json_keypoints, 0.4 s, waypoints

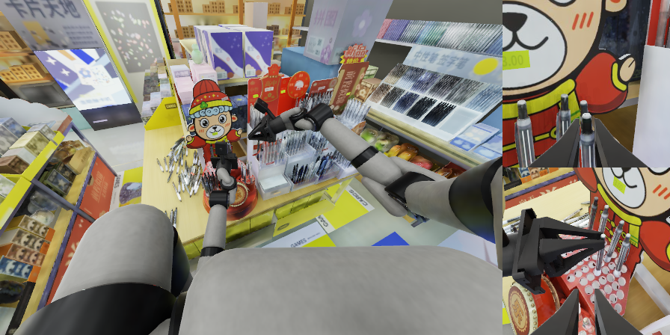R 579 46 332, 12 84 -53, 99 -15 -1, 11. L 604 146 259, 99 -5 13, -5 -100 0, 10. Base. Camera 64 63 676, 71 -3 -71, -2 -100 2
{"right": {"points": [564.6, -54.7, 394.8, 564.0, 48.6, 331.7, 594.2, 44.1, 331.5]}, "left": {"points": [485.2, 152.0, 243.2, 603.2, 130.7, 258.6, 604.8, 160.5, 258.6]}, "base": [0.0, 0.0, 0.000]}

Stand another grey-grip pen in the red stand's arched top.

{"right": {"points": [564.6, -54.9, 394.6, 563.8, 48.4, 331.7, 594.6, 43.8, 331.4]}, "left": {"points": [485.1, 151.9, 241.4, 602.8, 124.5, 256.4, 605.1, 166.3, 256.4]}}
